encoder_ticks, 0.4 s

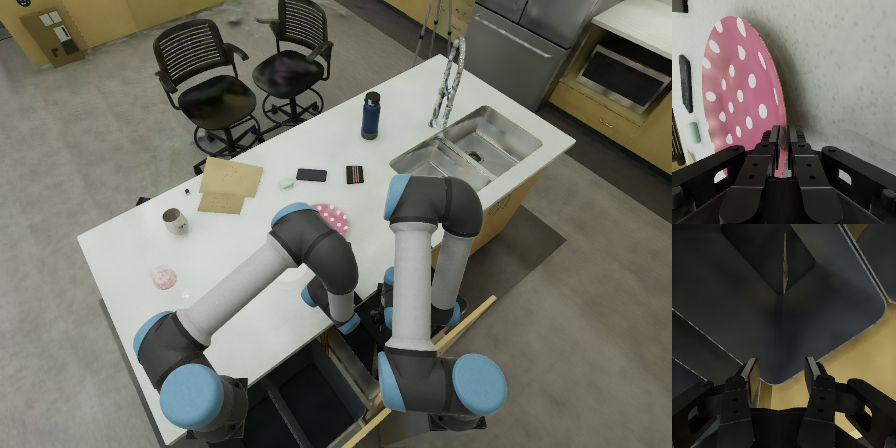R joints -186 -21 134 -188 -90 -1, 288 -199 -8, -26 2 -96, -9 -100 0, 40. L joints -230 -10 98 -207 -50 41, 617 16 32, 73 13 -67, -66 -11 -74, 7. Camera -127 4 1338, 55 -2 -84, -4 -100 0
-73,1814,3570,-92,1019,2035,40,-572,1935,3159,-303,1479,2511,7

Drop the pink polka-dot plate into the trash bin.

-73,1814,3570,-92,1019,2035,40,-572,1875,3204,-289,1479,2511,0
